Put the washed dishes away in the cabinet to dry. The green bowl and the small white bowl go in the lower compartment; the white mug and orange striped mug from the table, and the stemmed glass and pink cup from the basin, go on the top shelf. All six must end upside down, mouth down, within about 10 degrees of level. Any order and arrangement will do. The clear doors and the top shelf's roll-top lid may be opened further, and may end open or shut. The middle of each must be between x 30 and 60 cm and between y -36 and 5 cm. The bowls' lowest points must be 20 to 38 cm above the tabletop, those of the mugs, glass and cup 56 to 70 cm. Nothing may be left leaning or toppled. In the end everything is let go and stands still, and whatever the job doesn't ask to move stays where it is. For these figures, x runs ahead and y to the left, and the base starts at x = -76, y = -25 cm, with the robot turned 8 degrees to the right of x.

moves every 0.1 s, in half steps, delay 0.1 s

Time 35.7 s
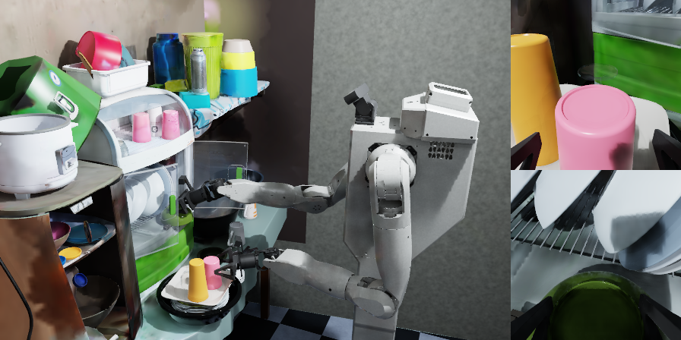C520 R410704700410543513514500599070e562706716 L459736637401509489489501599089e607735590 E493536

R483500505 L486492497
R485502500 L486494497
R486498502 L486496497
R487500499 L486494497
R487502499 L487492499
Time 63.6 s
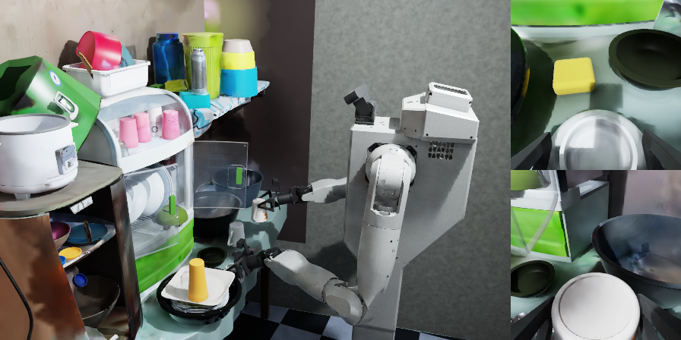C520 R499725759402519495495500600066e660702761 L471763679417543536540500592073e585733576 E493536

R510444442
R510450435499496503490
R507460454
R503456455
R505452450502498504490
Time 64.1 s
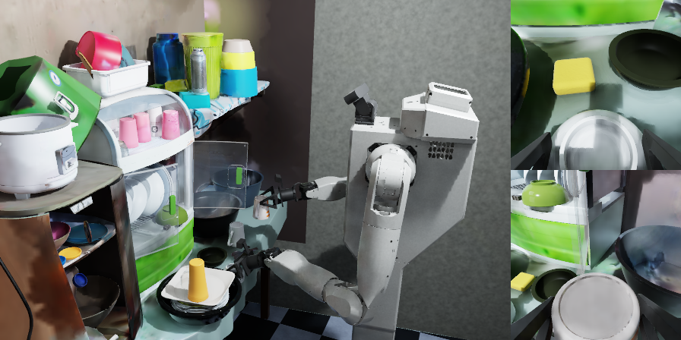C520 R501715745402518494494500600066e663703758 L471763679417543536540500592073e585733576 E493536

R506448441500496504490
R498444442e490514487
R490442446500498504490
R489452463500498506490
R477446471500498506490
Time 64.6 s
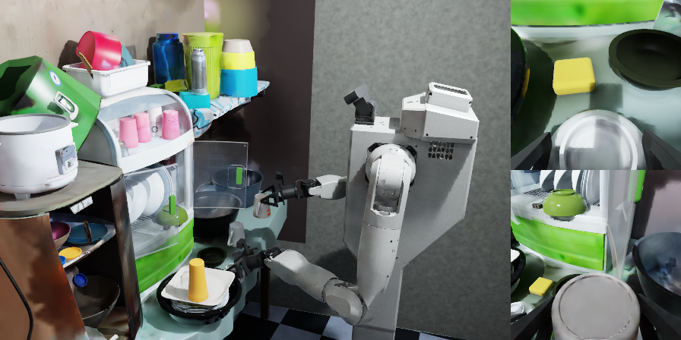C520 R501707732402518491491501600066e661705757 L471763679417543536540500592073e585733576 E493536

R464446472
R467444473
R465430473499498509490
R460434478
R458430477500496504490
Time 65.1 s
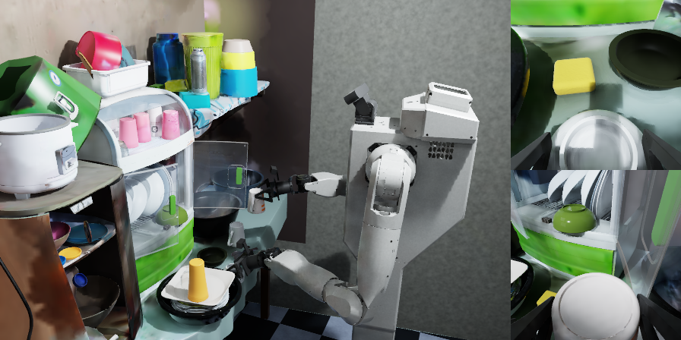C520 R495699725402518491490499600066e652709756 L471763679417543536540500592073e585733576 E493536

R458418477499496507490
R458416477499498507490e429520486
R459418474499498507490e425522482
R471434477499498507490
R474436479
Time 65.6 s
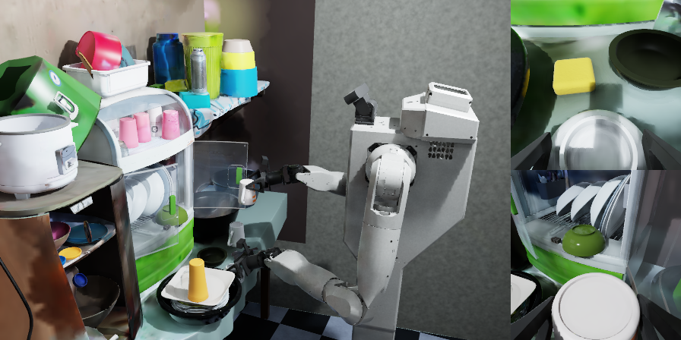C520 R485685719402517488488500599066e636713754 L471763679417543536540500592073e585733576 E493536

R468432481
R461418475498498505490
R470430480499498507490
R472434484
R470436480499498503490
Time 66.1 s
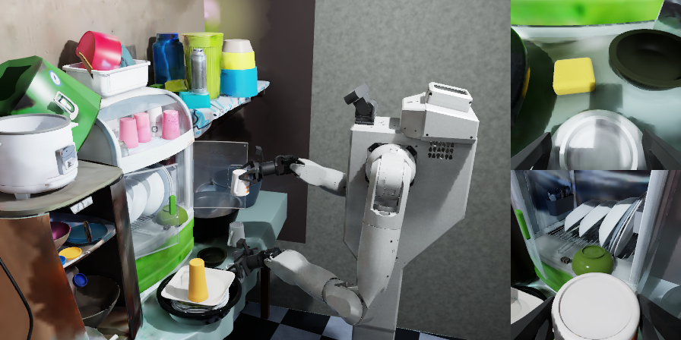C520 R478672713402516487486499599066e622715752 L471763679417543536540500592073e585733576 E493536

R463422474e421482503
R473428481497498508490e440478512
R472430486500498506490
R469430487
R464426476
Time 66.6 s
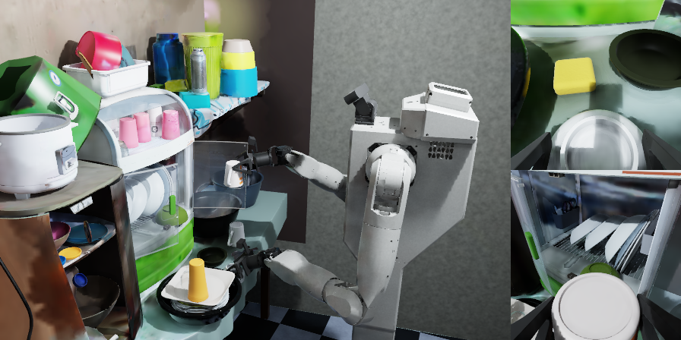C520 R472661708402517485485499599066e607712752 L471763679417543536540500592073e585733576 E493536

R475434476497498508490e443468515
R475432478497496508490e448458526
R470432491
R462416492502502506490
R473430481499498507490e443456513
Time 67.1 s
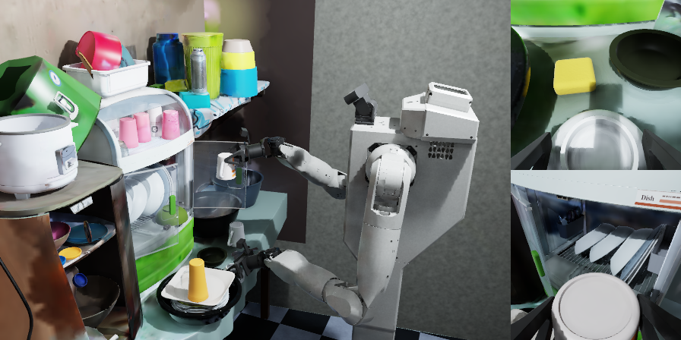C520 R463647703402516485484498599066e592705753 L471763679417543536540500592073e585733576 E493536

R477434475498496505490e446448522
R472434484
R461414495502504506490
R474428485499500507490e450446515
R478434472498496505490e453438522
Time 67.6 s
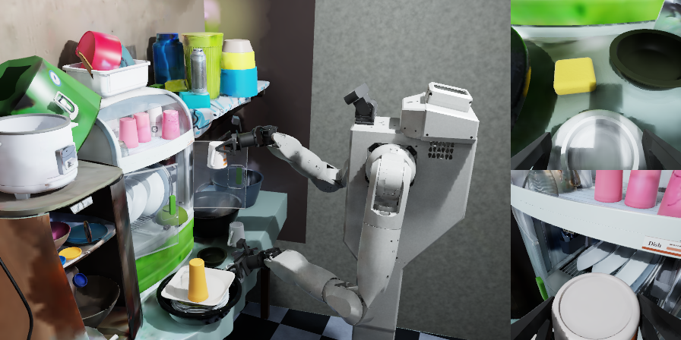C520 R456636697403515483482499598066e578697753 L471763679417543536540500592073e585733576 E493536

R472432484
R462414496500504504490
R474428485496500506490e454440510
R480436472498496505490e460432519
R472430484
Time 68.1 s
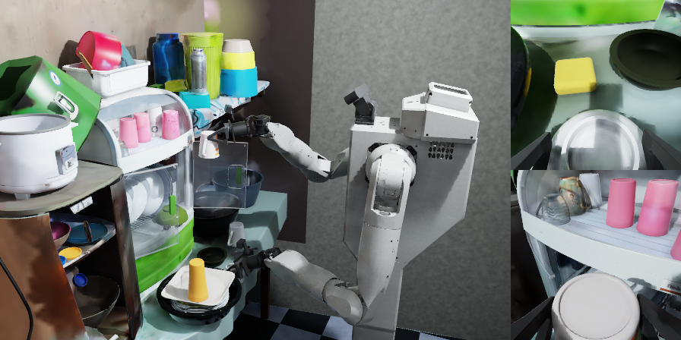C520 R450625689403515479479500598066e566685754 L471763679417543536540500592073e585733576 E493536

R461410499500504506490
R478430488498500505490e464438508
R483444475e472434516
R480446489
R474436504498504505490
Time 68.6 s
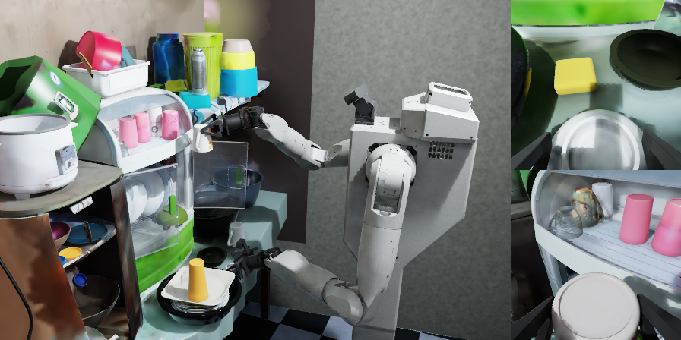C520 R444615684404516478478499597066e558672755 L471763679417543536540500592073e585733576 E493536

R484444498498502505490e482446510
R489462485e488444518
R491462493
R487454510499504507490
R488462507498502505490
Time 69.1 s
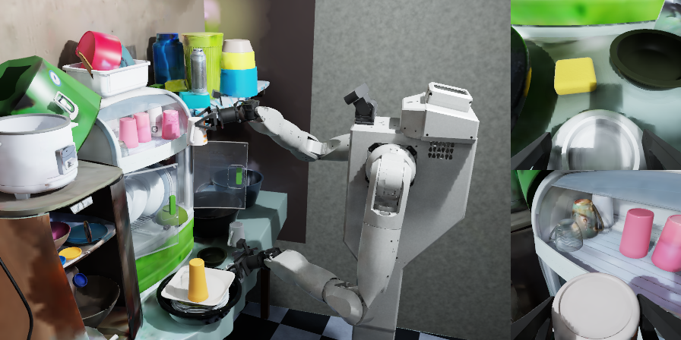C520 R439607683403515479479499598066e554662757 L471763679417543536540500592073e585733576 E493536

R491472499e498458516
R496476495e500454520
R498464501
R493456514499504507490
R494468507
